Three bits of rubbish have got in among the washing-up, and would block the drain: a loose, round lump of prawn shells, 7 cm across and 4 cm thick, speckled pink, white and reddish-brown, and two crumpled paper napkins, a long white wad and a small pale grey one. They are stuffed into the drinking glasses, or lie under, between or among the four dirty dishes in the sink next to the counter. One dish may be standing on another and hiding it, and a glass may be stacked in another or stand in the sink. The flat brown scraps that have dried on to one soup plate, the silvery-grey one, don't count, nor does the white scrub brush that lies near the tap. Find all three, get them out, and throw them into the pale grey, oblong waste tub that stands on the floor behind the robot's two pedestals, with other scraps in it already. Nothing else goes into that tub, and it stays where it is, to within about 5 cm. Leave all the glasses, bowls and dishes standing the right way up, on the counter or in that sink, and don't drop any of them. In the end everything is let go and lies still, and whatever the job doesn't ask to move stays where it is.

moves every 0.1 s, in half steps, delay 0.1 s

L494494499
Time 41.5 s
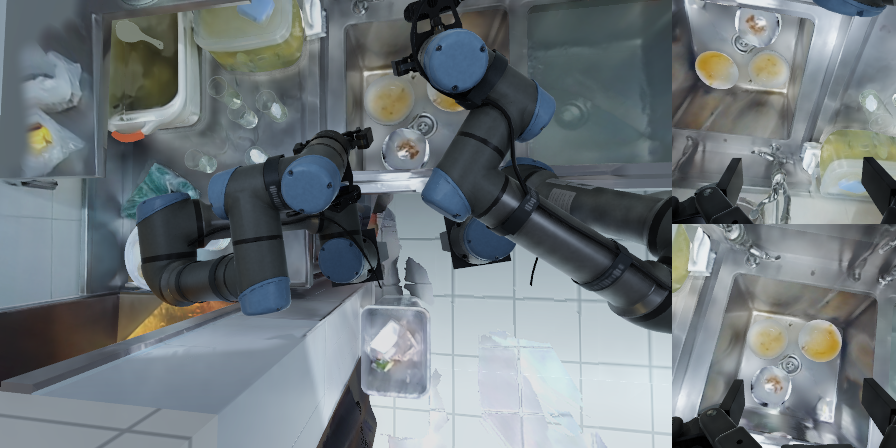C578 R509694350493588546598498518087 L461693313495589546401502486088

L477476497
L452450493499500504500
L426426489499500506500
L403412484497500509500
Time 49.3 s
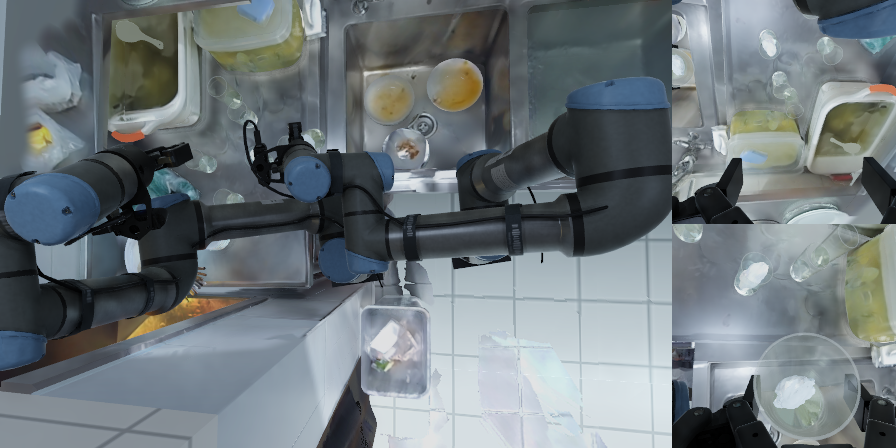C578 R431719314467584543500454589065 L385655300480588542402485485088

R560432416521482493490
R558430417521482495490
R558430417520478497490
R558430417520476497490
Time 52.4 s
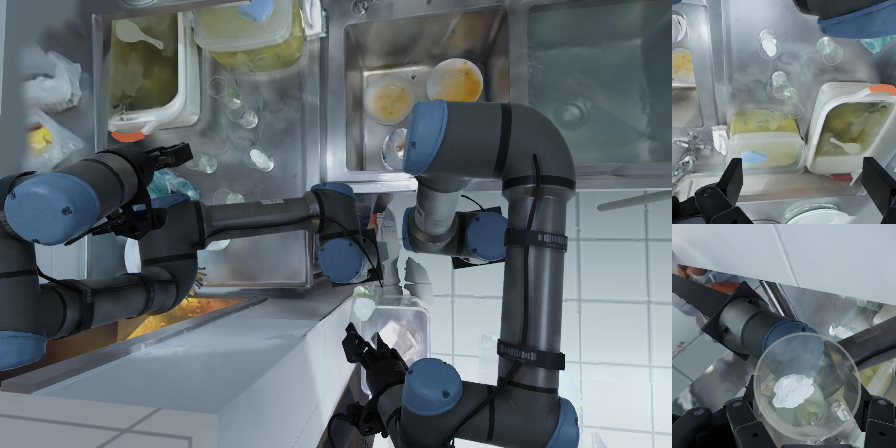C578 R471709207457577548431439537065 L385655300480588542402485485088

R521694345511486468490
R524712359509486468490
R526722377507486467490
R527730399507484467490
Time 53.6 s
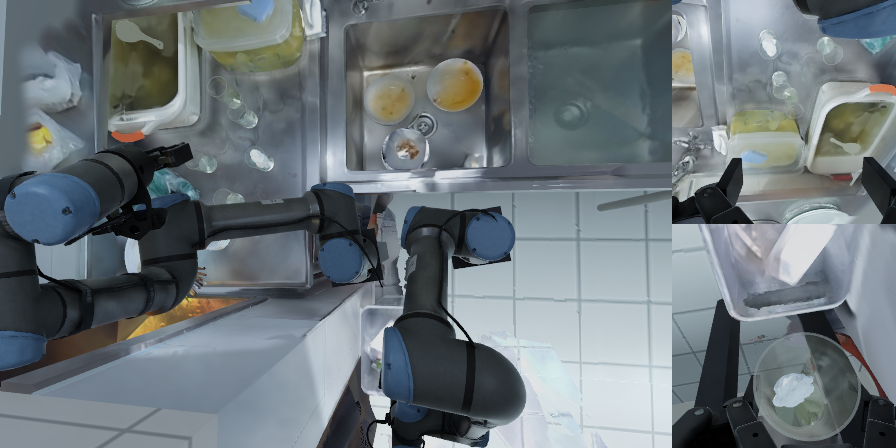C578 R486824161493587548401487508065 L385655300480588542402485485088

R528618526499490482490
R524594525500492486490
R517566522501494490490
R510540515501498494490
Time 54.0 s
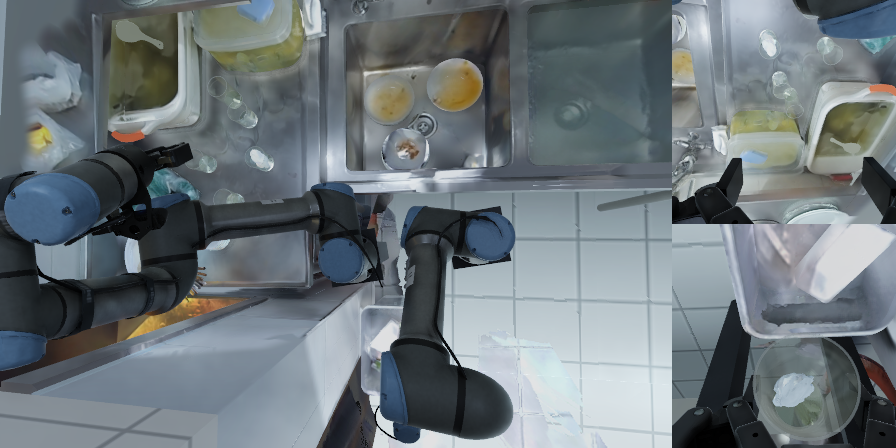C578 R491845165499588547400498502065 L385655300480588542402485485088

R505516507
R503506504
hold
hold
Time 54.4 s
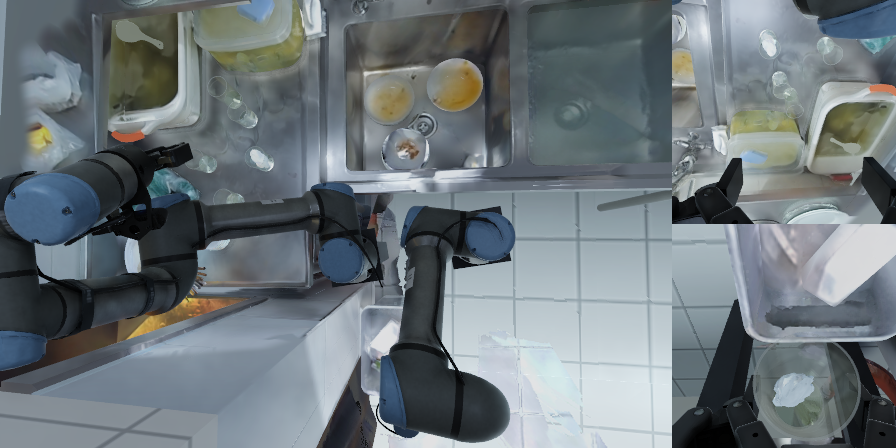C578 R492849166501588548400500502065 L385655300480588542402485485088

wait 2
R500498502514500500490
R501498504530500500490
R500498502540500500490
R500498502540500500490
R500498502540498498490
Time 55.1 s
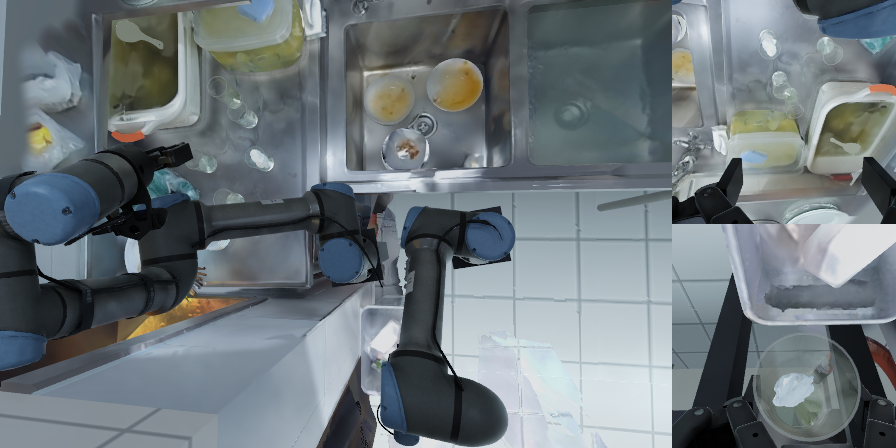C578 R492848167501578563400500502065 L385655300480588542402485485088

R500498502540498498490
R500498502540500498490
R500498502540500500490
R500498502540500500490
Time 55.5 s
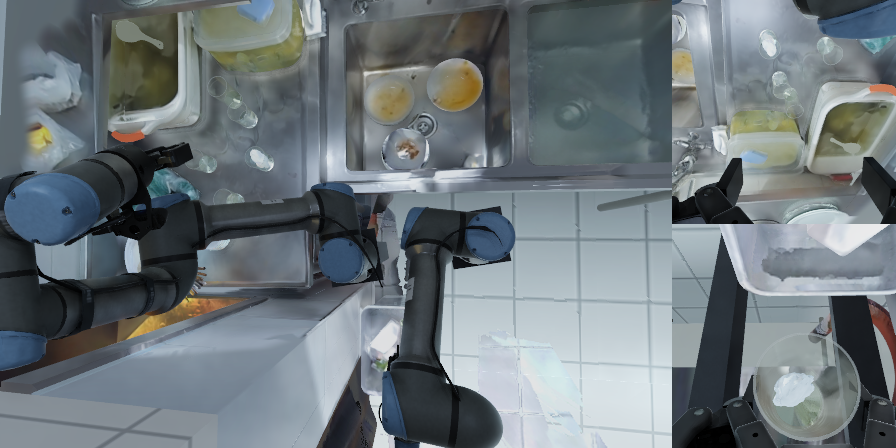C578 R492848167502559581400500502065 L385655300480588542402485485088

R500498502540500500490
R500496502540500500490
R502496502540500500490
R502496502540498498490
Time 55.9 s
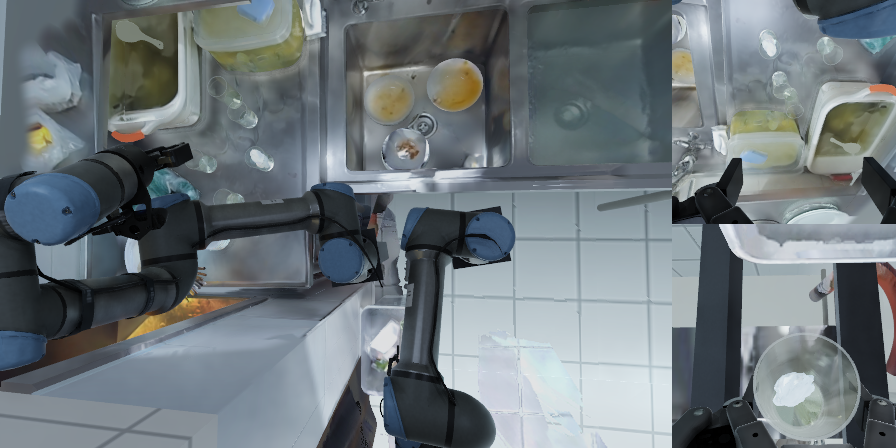C578 R492847167502536593400500502065 L385655300480588542402485485088

R500498500540500498490
R500498500540500498490
R500498500540500500490
R500498502526500500490
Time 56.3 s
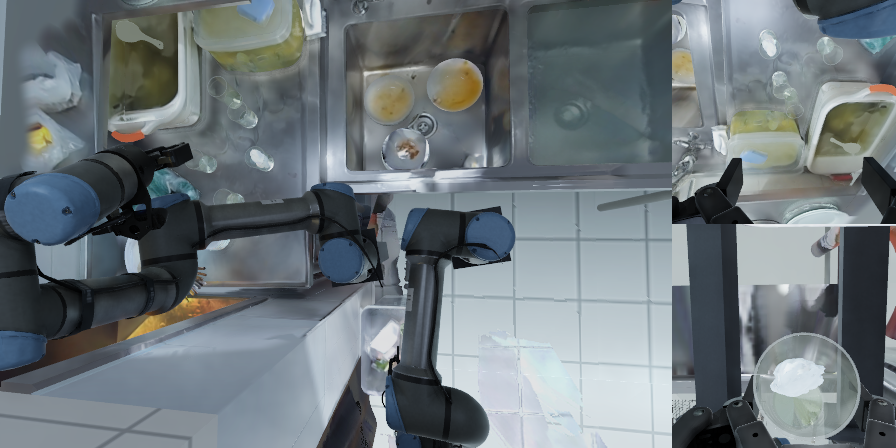C578 R492847167502511599400501502065 L385655300480588542402485485088

R500498502510500501490
hold
hold
R499496496
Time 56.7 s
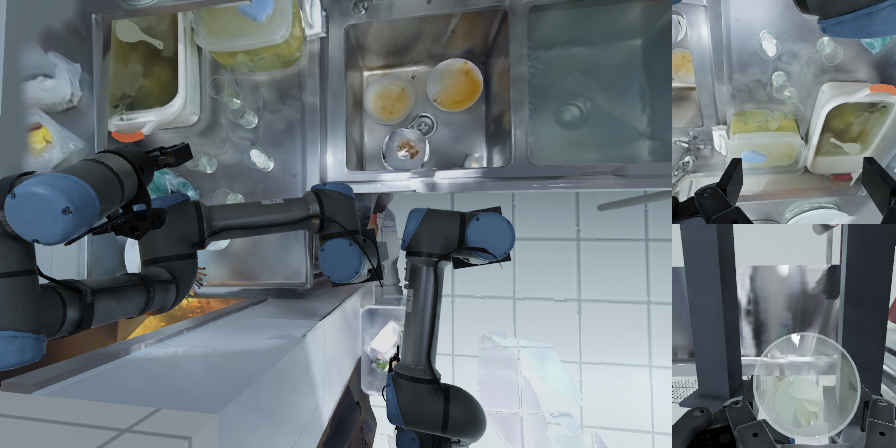C578 R492847167502503600400501502065 L385655300480588542402485485088

R500496498
hold
hold
hold
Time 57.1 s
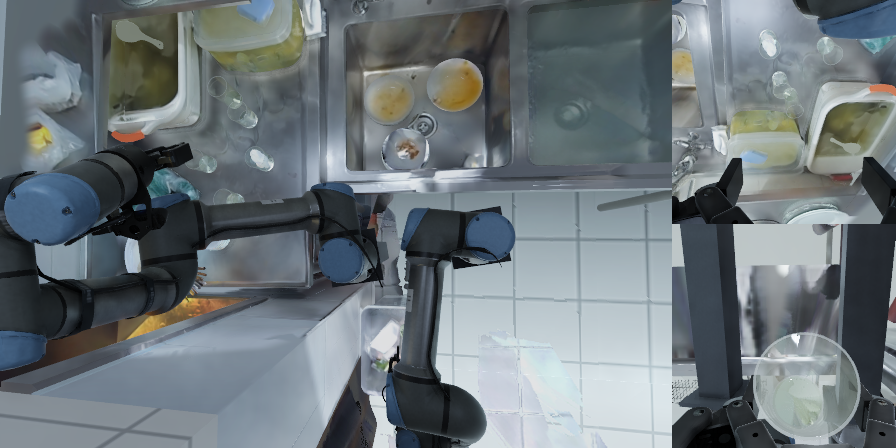C578 R492846167502503600400500502065 L385655300480588542402485485088

hold
R504458516488504502490
R507414531476510504490
R508380543466514503490
R507382546464514503490
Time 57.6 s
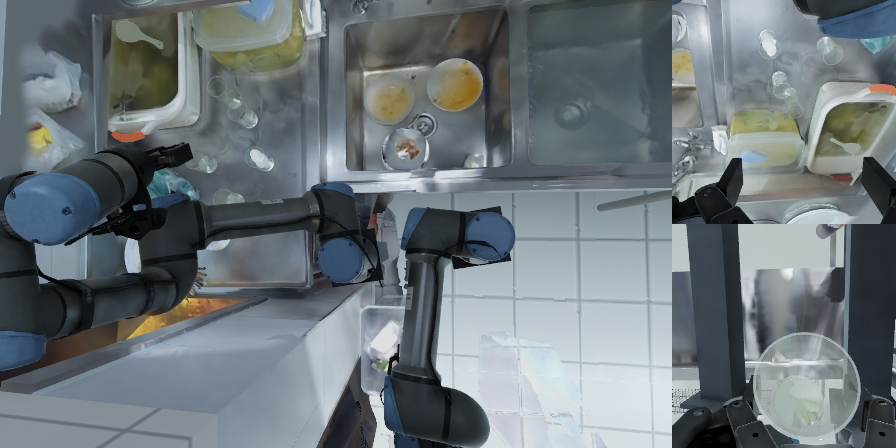C578 R493837171506513599400499506065 L385655300480588542402485485088

R509384547464514503490
R507386547464514505490
R507386549464512505490
R508386551462512506490
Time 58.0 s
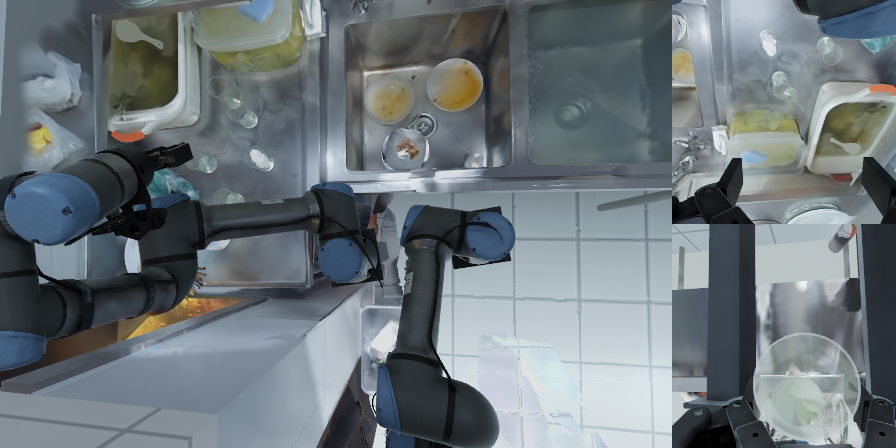C578 R494815180513535593401499515065 L385655300480588542402485485088

R510388553462512504490
R508388555462512506490
R507390558464510505490
R507390560462510506490
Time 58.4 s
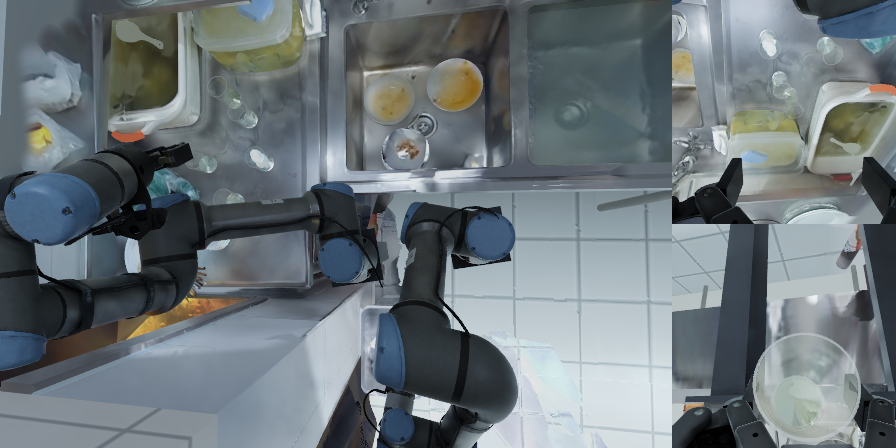C578 R496794190518557580402500522065 L385655300480588542402485485088

R507392562462510506490
R505394564462510506490
R504396566462510506490
R502396568462512506490
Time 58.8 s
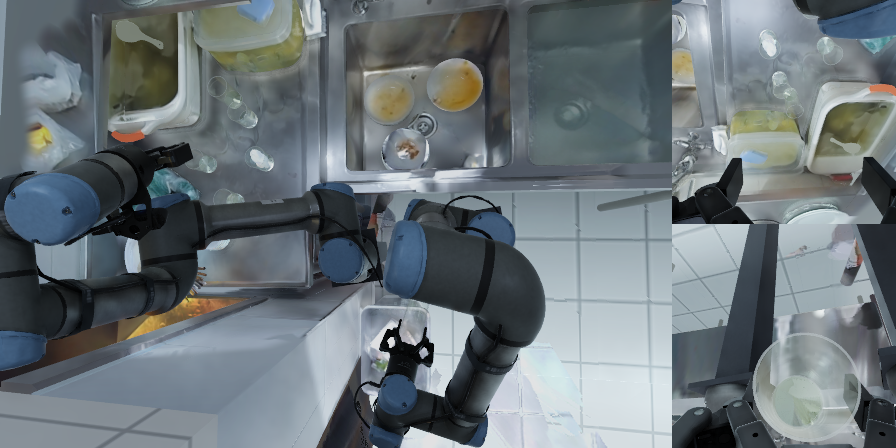C578 R497774201520575563404503528065 L385655300480588542402485485088

R501398573463512508490
R497402575463510510490
R496406580463510510490
R492408582463510510490
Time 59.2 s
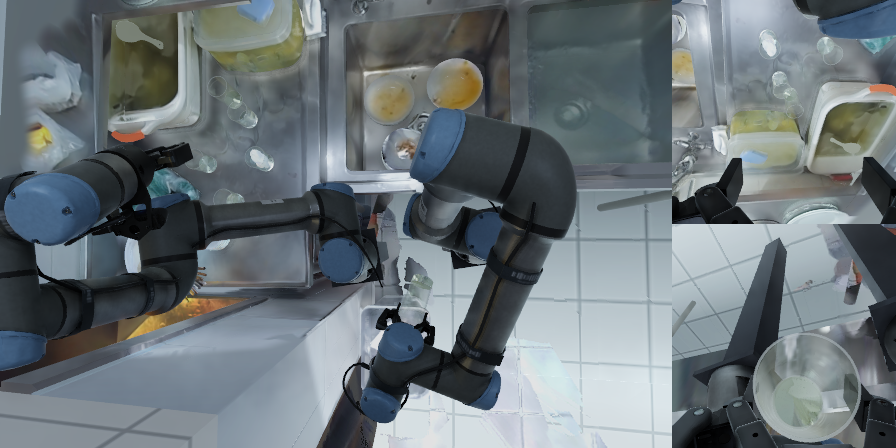C578 R497755215520589541406505533065 L385655300480588542402485485088

R489410587463512512490
R485414589465512511490
R478420594468512515490
R474424597468512515490
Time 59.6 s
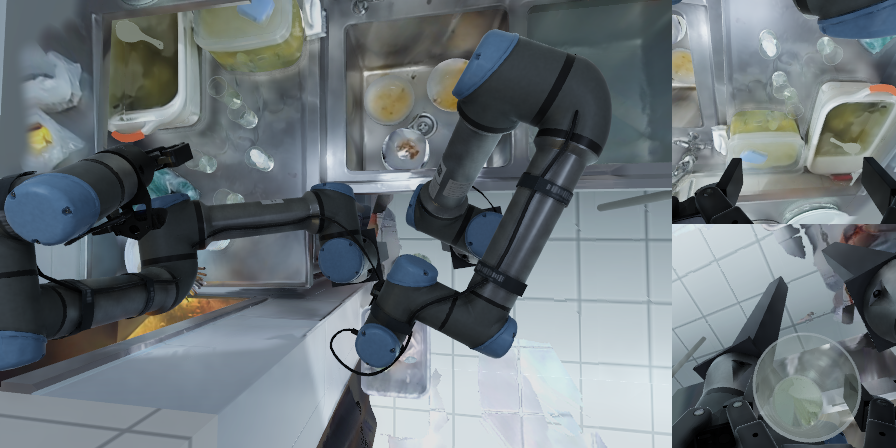C578 R495739231515597518408507539065 L385655300480588542402485485088

R466426598470514519490
R462430599473514520490
R456430598475516524490
R452430596476516528490
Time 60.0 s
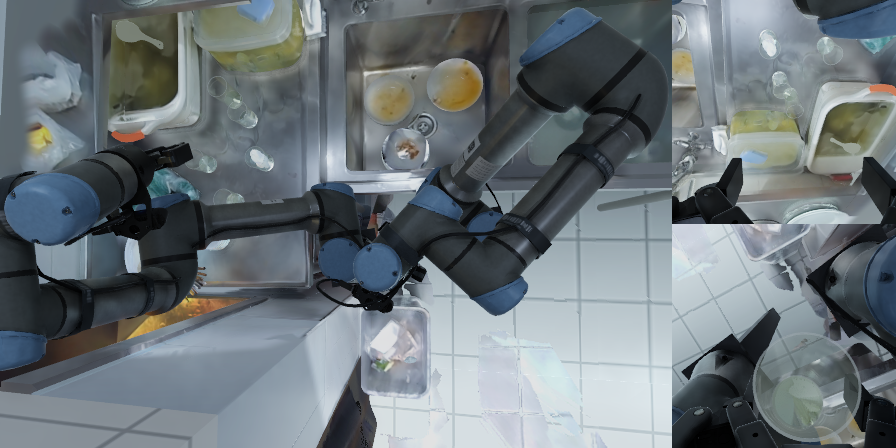C578 R489726249504600499411504546065 L385655300480588542402485485088

R447430593478516530490
R445430593480516529490
R443430593482516529490
R441430592482518531490
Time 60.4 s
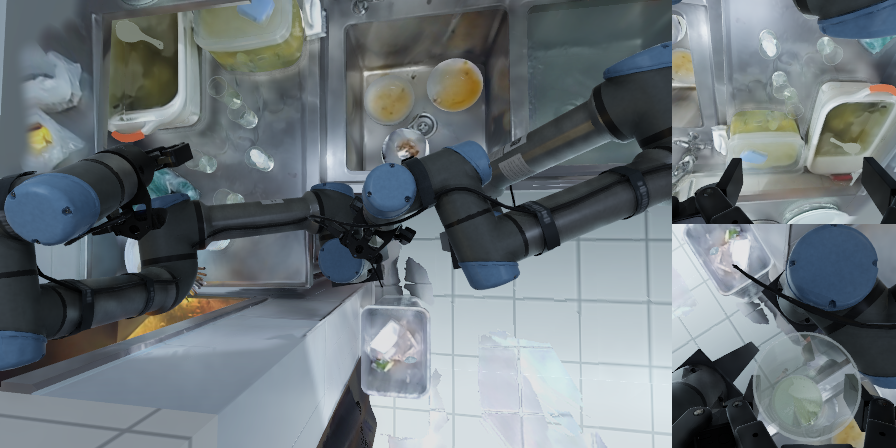C578 R480713267485598485417495555065 L385655300480588542402485485088

R439430592483516533490
R439430592483516533490
R460456558489510520490
R483482525495504507490
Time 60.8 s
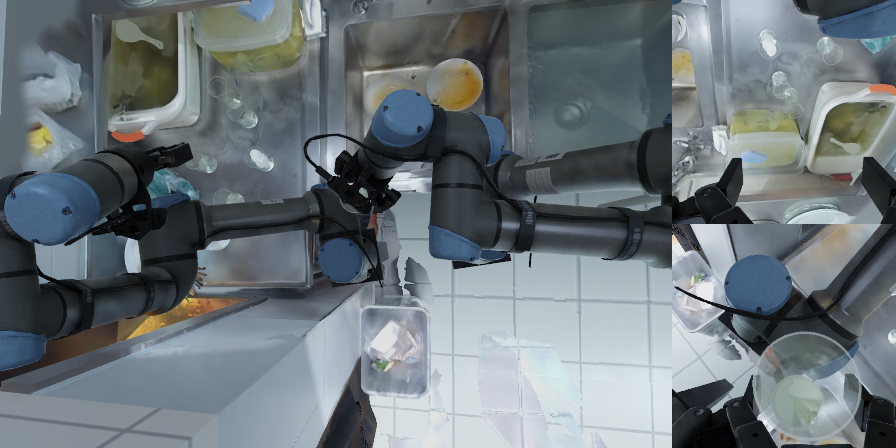C578 R469700283464590477425486564065 L385655300480588542402485485088

hold
hold
hold
R490502503500502500490
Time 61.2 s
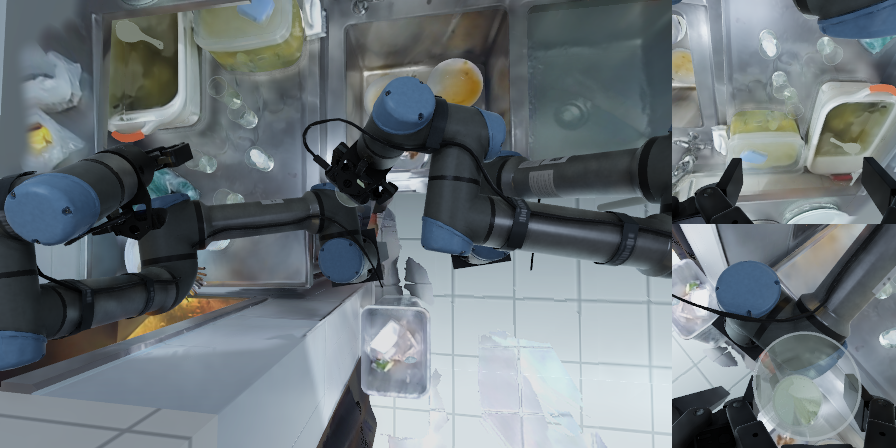C578 R468699285462590477425486565065 L385655300480588542402485485088

R471504512500506502490
R443508525500514502490
R413514541498520502490
R389522555496526503490
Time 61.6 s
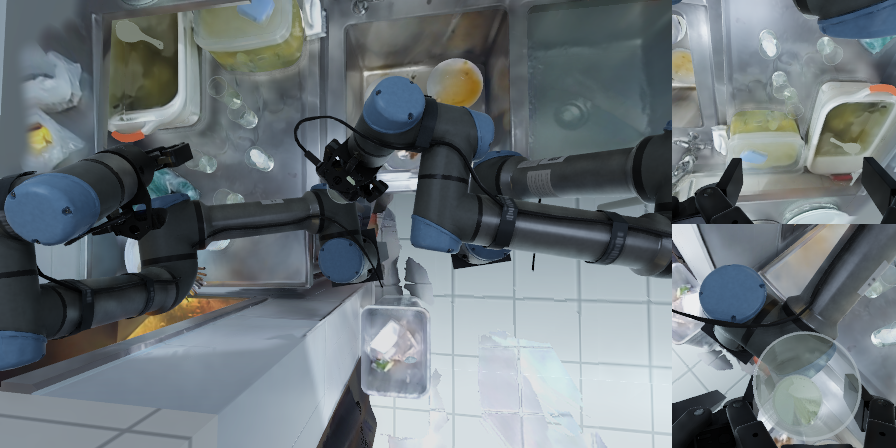C578 R462700287460589479429485569065 L385655300480588542402485485088

R369532570495532505490
R357546584495536505490
R351562597493540505490
R349578611493542505490
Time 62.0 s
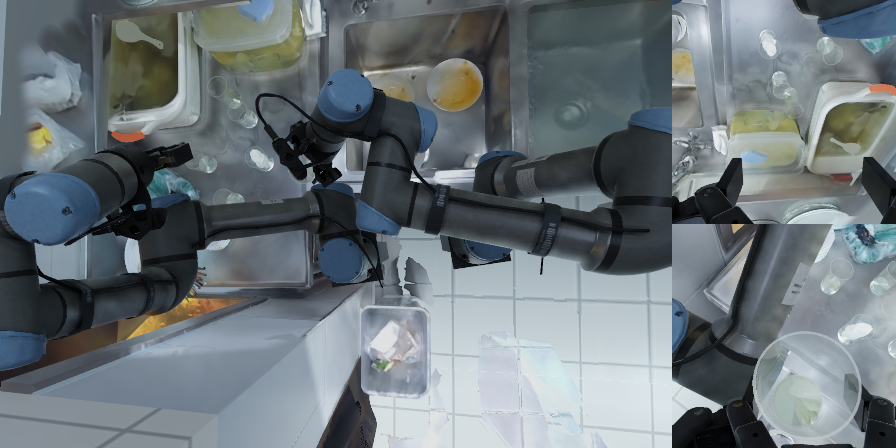C578 R437707301454587485445486582065 L385655300480588542402485485088

R352594621491544507490
R362610630491544509490
R378622633489544510490
R395634635489544510490
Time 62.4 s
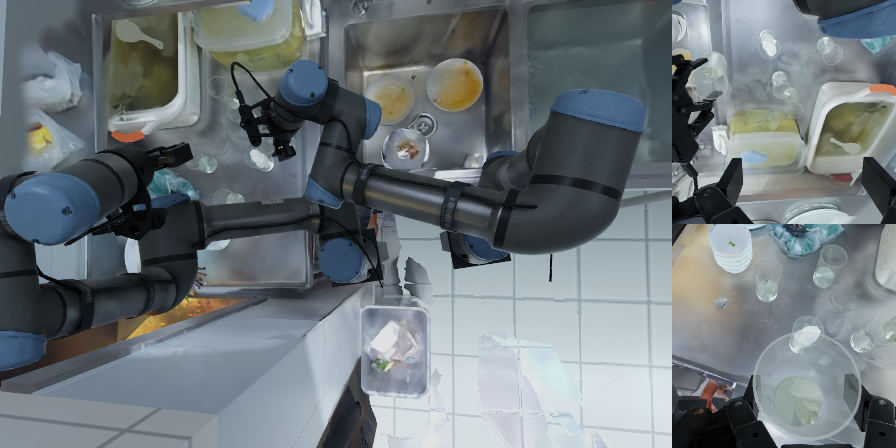C578 R411725323446584494471489595065 L385655300480588542402485485088

R412638632491544509490
R432642625491542509490
R448636615491538509490
R467630602491534509490
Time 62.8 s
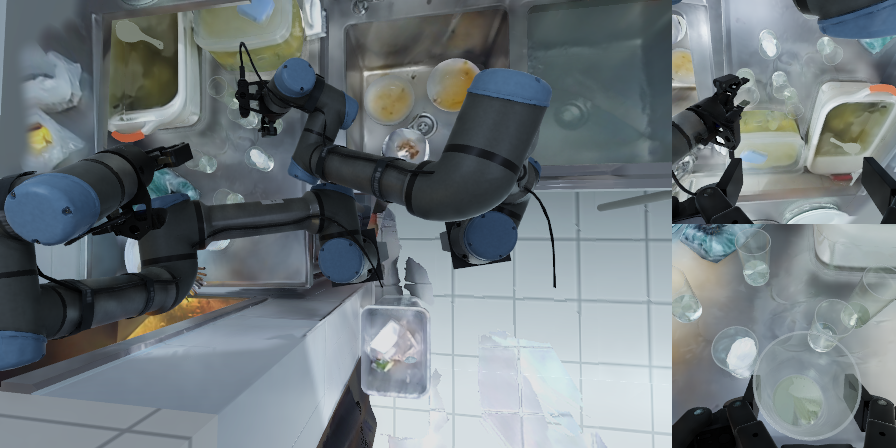C578 R395750346441580504498493600065 L385655300480588542402485485088

R478616586493528509490
R490598570493524507490
R495572551495518505490
R498544531496510503490
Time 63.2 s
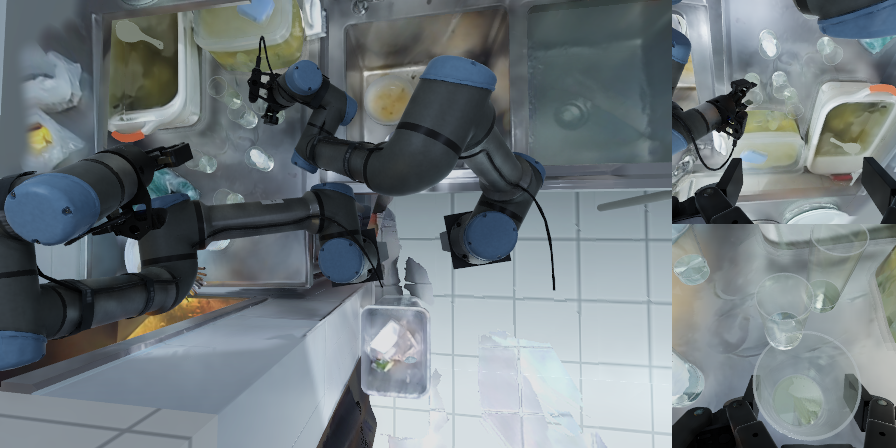C578 R391770361438578511516499599065 L385655300480588542402485485088

R500520514
R501506504
hold
hold
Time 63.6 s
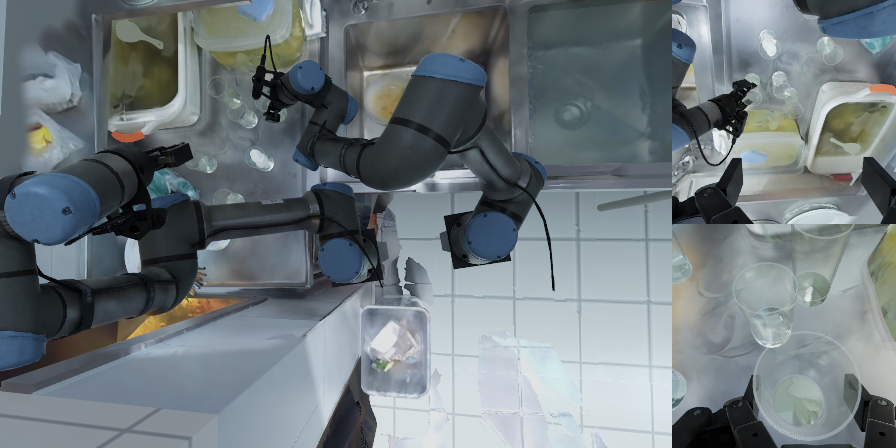C578 R391774364437577512519500598065 L385655300480588542402485485088

hold
R500504500
R500506500
R500508500
R500508500
R500506500
R500506500
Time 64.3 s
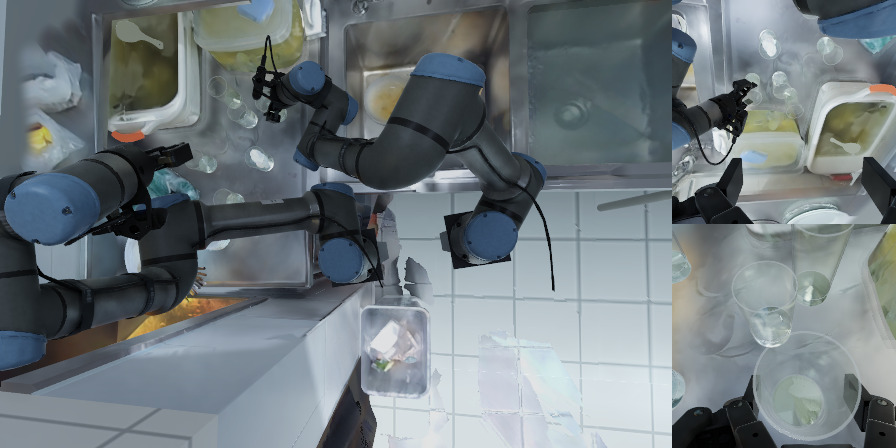C578 R391775364437577512519500598065 L385655300480588542402485485088

R500506500
R500506500502502500490
R502506500
R500506500
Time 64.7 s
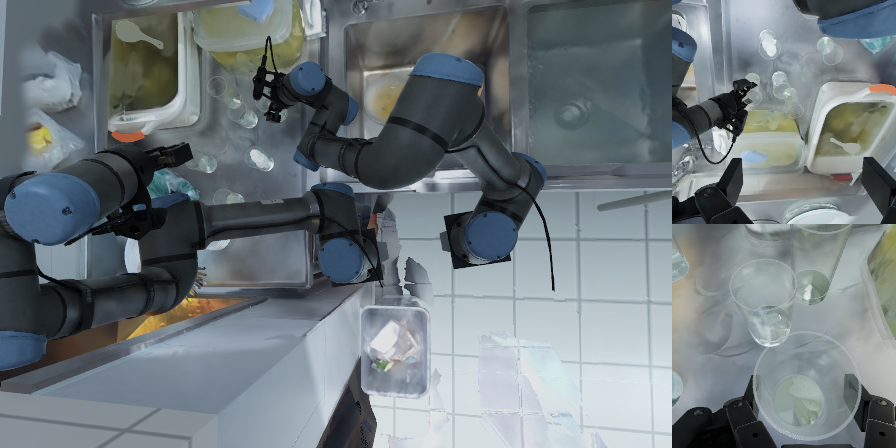C578 R391775364437577513520499598065 L385655300480588542402485485088

R500500500
hold
hold
R500498500
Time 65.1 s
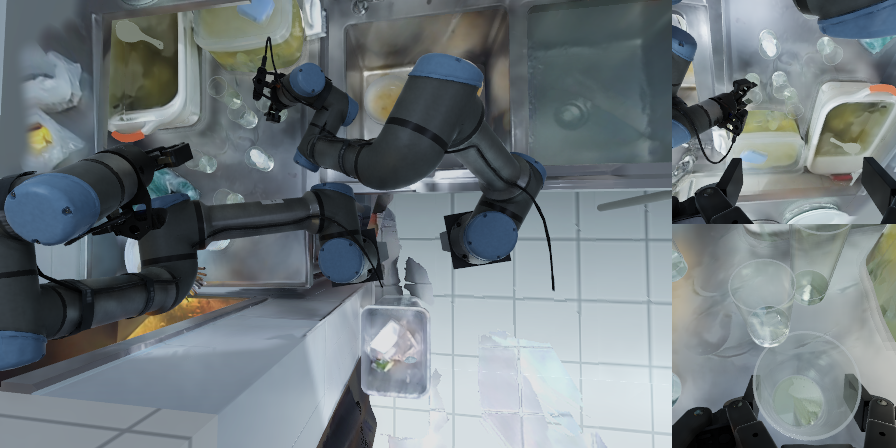C578 R391775364437577514520499598065 L385655300480588542402485485088

hold
R500498500500500500523
R500498500500500500523
R500498500500500500523
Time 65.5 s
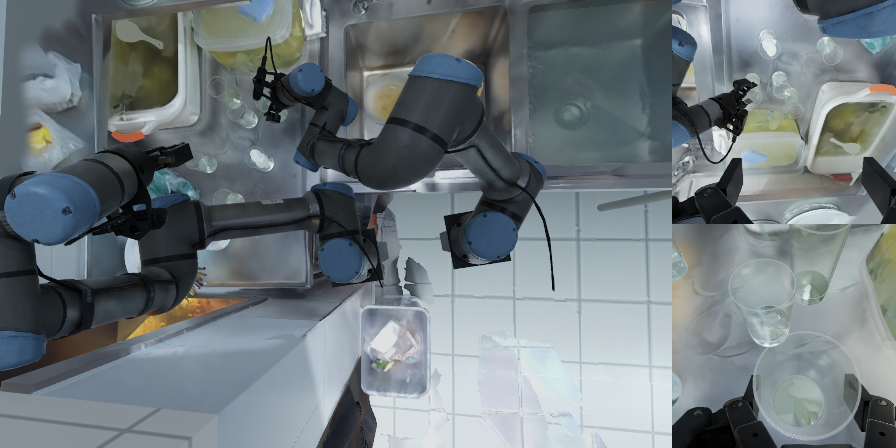C578 R391775364438577514520499598068 L385655300480588542402485485088

R500498500500500500517
R516472496
R533450493
R555422490
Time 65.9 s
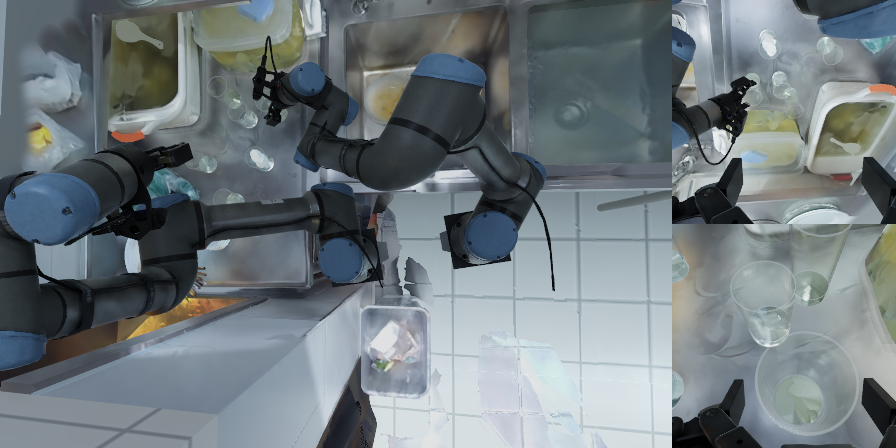C578 R393773364438577514520499598088 L385655300480588542402485485088

R565412488
R564406480500492502500
R557412473502486502500
R550418466503476504500
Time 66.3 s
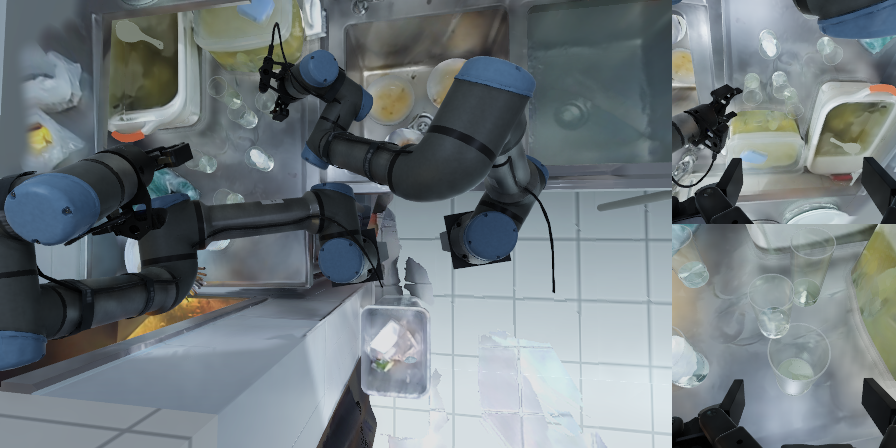C578 R404757361437577512517499598088 L385655300480588542402485485088

R547420461503470504500
R542424459501466504500
R540426458501466504500
R525454476500478502500
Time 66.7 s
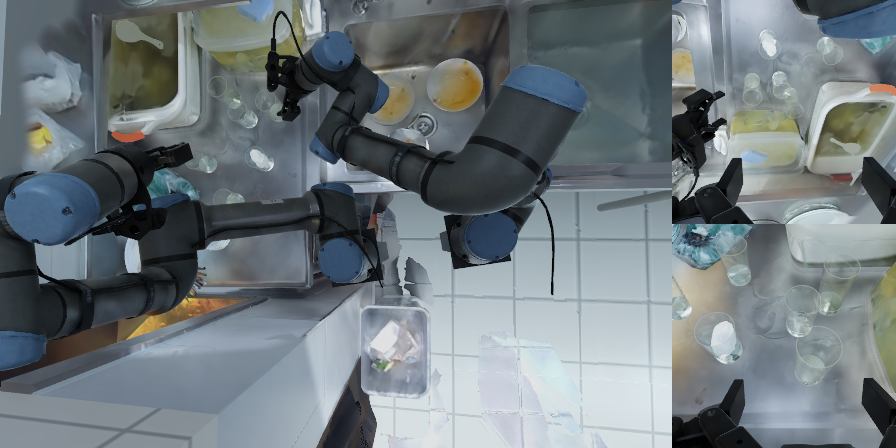C578 R412742354434575501498498600088 L385655300480588542402485485088

R509480491500492502500
hold
hold
R500504500
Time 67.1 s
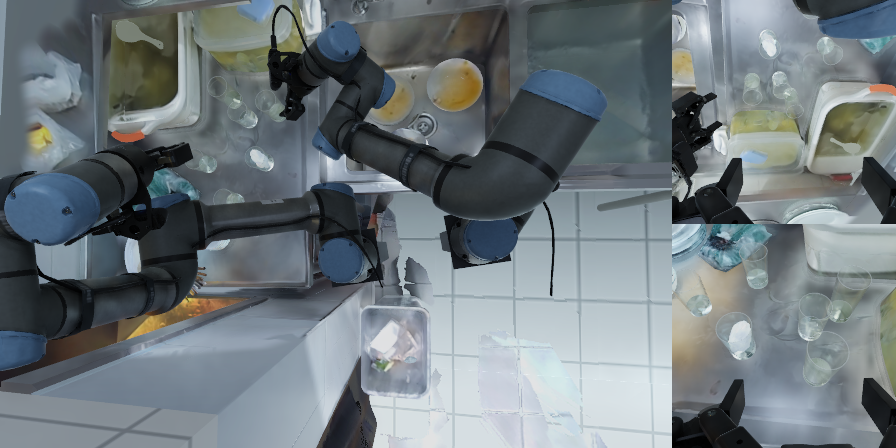C578 R414737352433574497492498600088 L385655300480588542402485485088

R500504500
R500504500
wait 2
R493510495500494500500
R471532482498480500500
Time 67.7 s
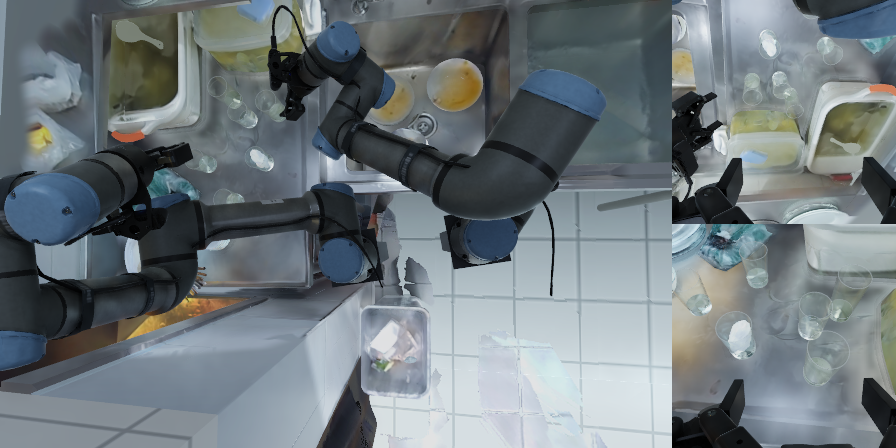C578 R414738352433574496492498600088 L385655300480588542402485485088

R444562464496462503500
R423588447493448507500
R420602437492442511500
R424604435490442518500
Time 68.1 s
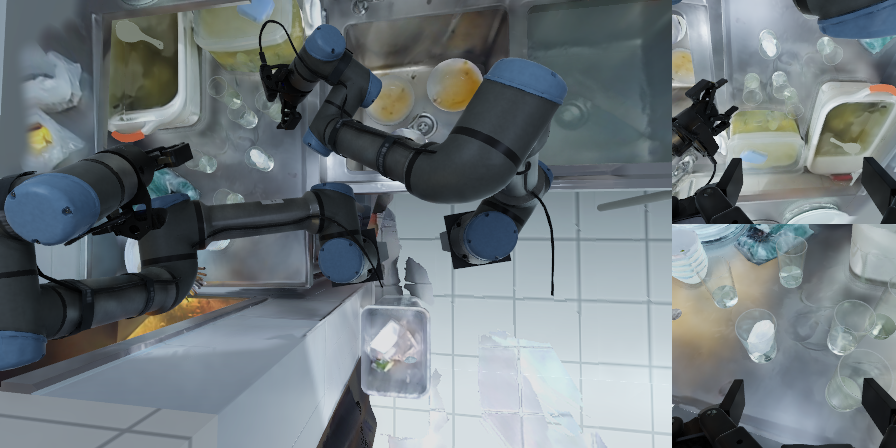C578 R404750345435572477468500595088 L385655300480588542402485485088

R434596439491448520500
R450580451492458517500
R469552468496472513500
R486522486499488506500
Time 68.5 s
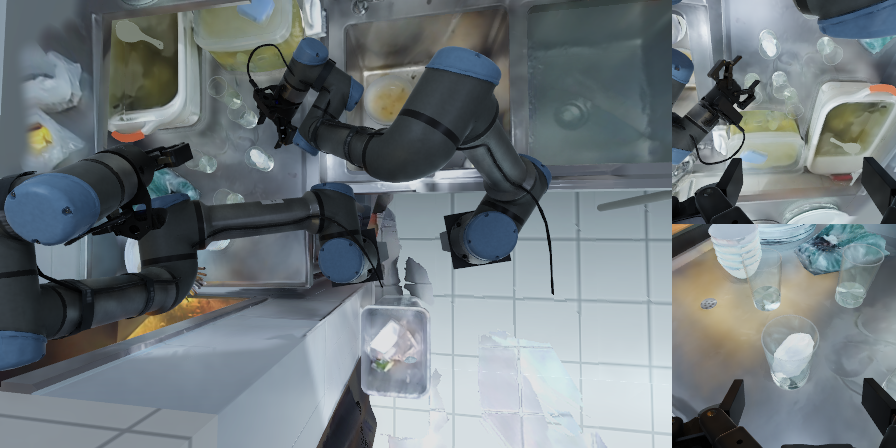C578 R393767335438563454440500580088 L385655300480588542402485485088

R495504497
hold
hold
hold
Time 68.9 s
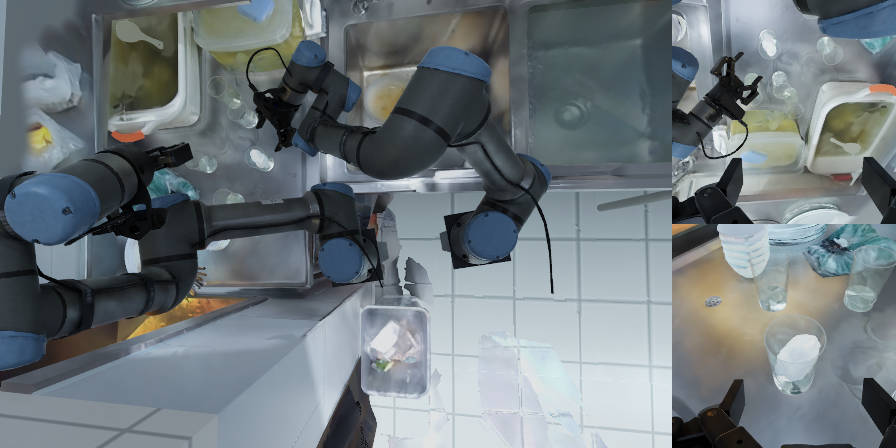C578 R392769334439562451438499578088 L385655300480588542402485485088

R482514489
R447548459
R419582431
R428576434
R464542465
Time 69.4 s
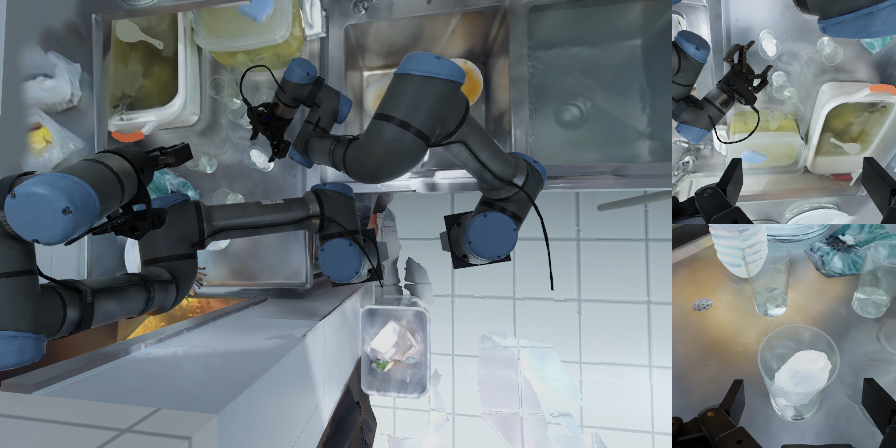C578 R382778326438562452438499578088 L385655300480588542402485485088

R491512491
hold
hold
hold
R500502500500500500460
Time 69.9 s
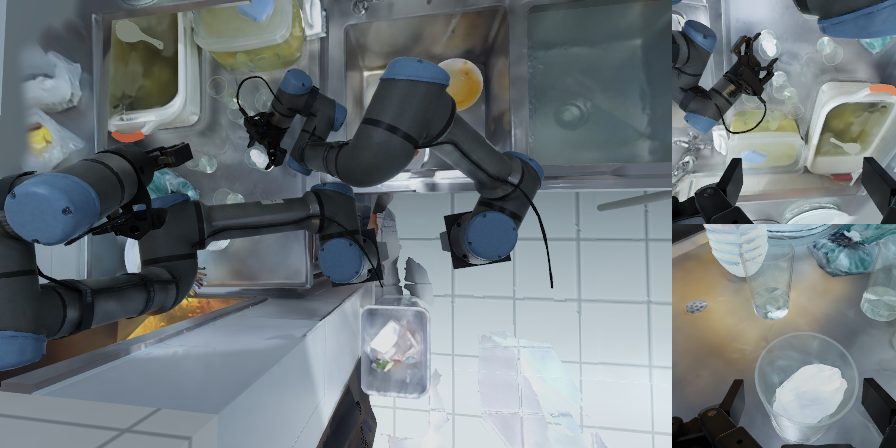C578 R379781323438562452438499578088 L385655300480588542402485485088

R500502500500500500460
R500500500500500500460
R500500500500500500460
R500500500500500500460
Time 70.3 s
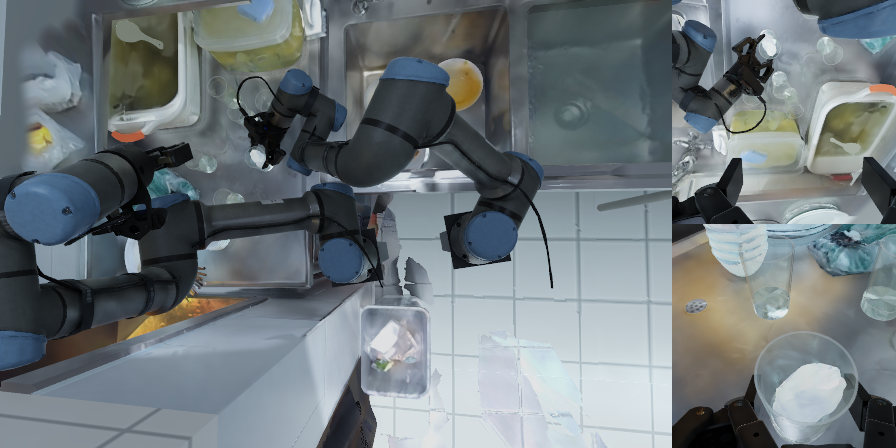C578 R379781323438562452438499578064 L385655300480588542402485485088

R500498500500500500460
R500460500498500498460
R500424500
R520386499505500495490
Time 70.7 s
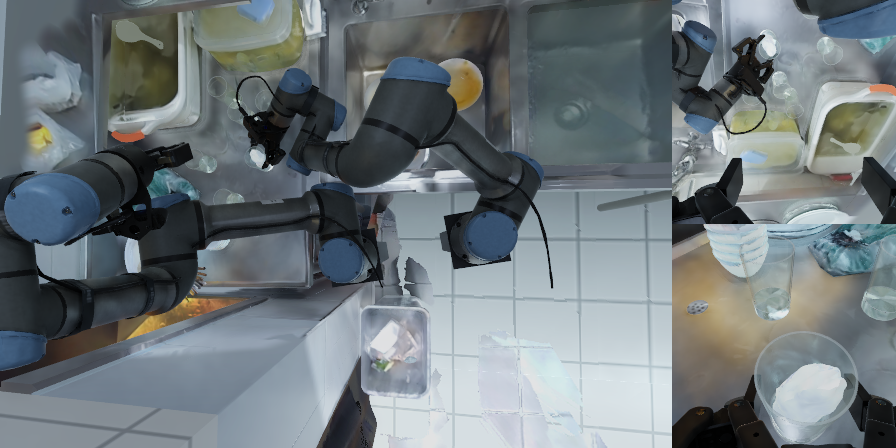C578 R379778323439562451438500578064 L385655300480588542402485485088

R544380497513500494490
R574386493523500489490
R585400487526500486490
R598412481530500483490
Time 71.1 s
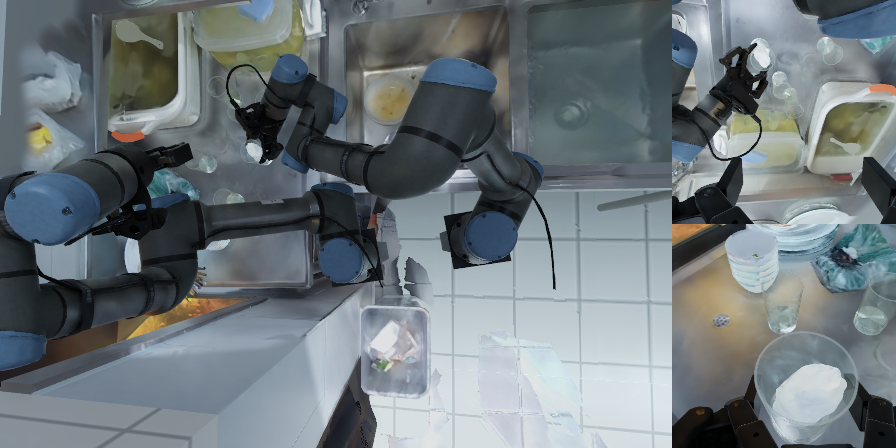C578 R388758322443570457438497578064 L385655300480588542402485485088

R602416479532500483490
R607422474534502485490
R607424472534502485490
R608426466534502487490
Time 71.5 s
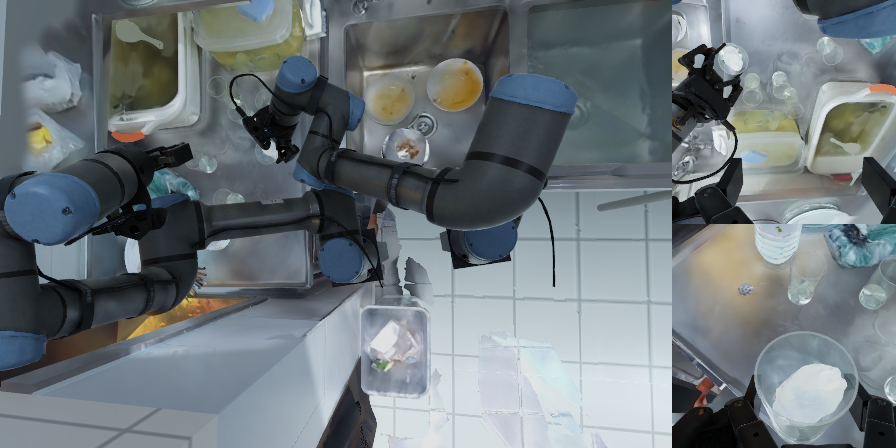C578 R407743318451583474438488577064 L385655300480588542402485485088

R606426462534500485490
R602428454536500487490
R600428451535500489490
R597428443535498491490
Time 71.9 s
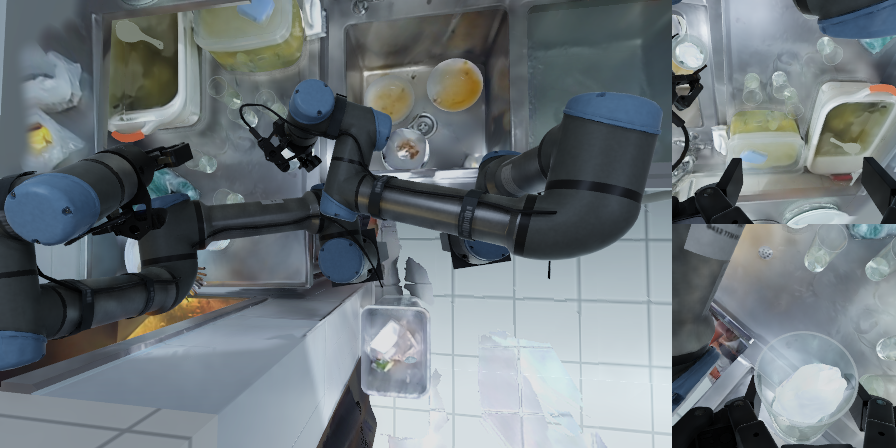C578 R427730311459591494436476573064 L385655300480588542402485485088

R594428440533496491490
R587428431533494493490
R582430427534494495490
R577428420532490497490
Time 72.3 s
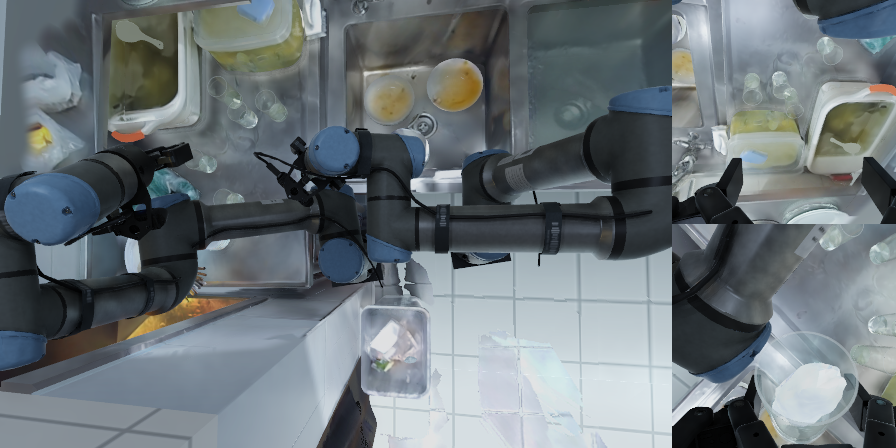C578 R443716299464592513433465565064 L385655300480588542402485485088

R575428418528488498490
R569426417525484502490
R566428415523482503490
R560432416521478503490
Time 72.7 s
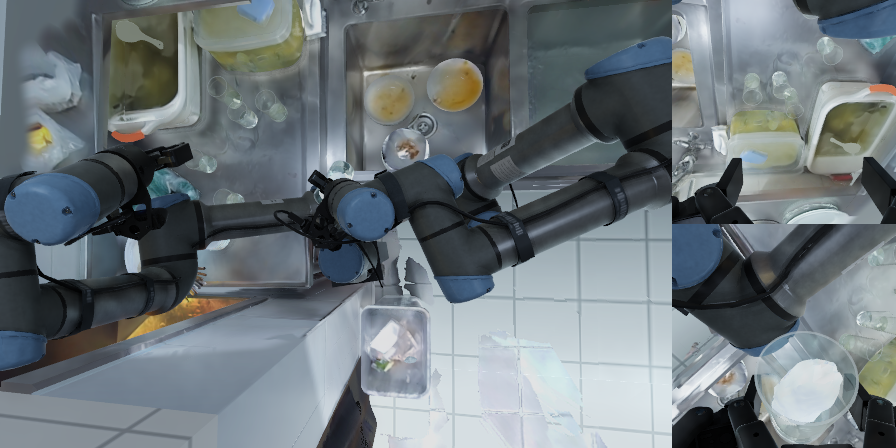C578 R457704284464589527428455552064 L385655300480588542402485485088

R557434419517476504490
R549440424513476504490
R545442425511476504490
R544446429510474502490
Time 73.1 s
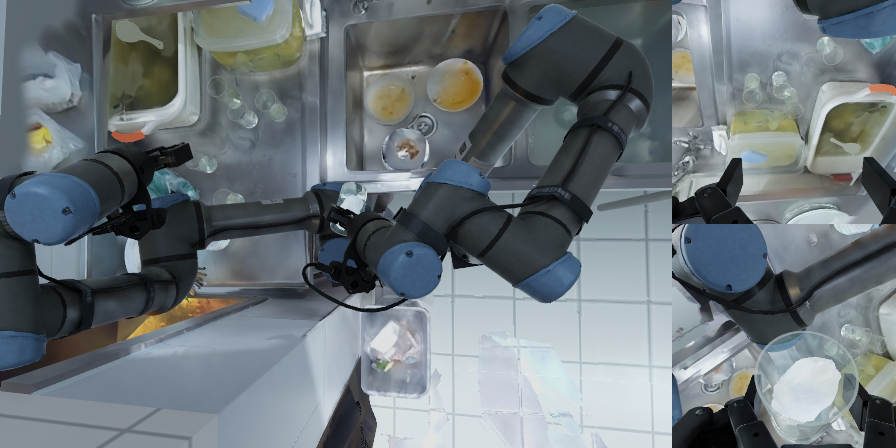C578 R467692269458585531422449535064 L385655300480588542402485485088

R542446431511474504490
R526466458505484503490
R510486482500494502490
hold
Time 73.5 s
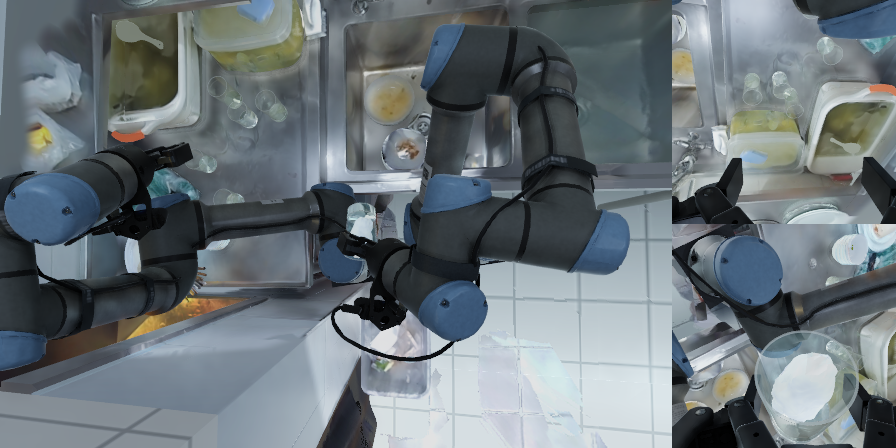C578 R473684259452583529419445522064 L385655300480588542402485485088

hold
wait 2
R501502494
R498506476502500498490
R497514450501498496490
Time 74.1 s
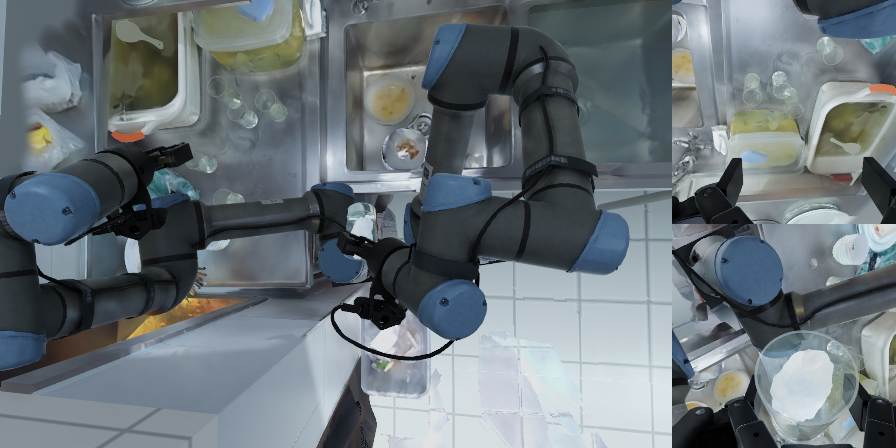C578 R473684258452583529419446522064 L385655300480588542402485485088

R494524422503498493490
R495534398501498492490
R496546375503496491490
R495562357502496490490
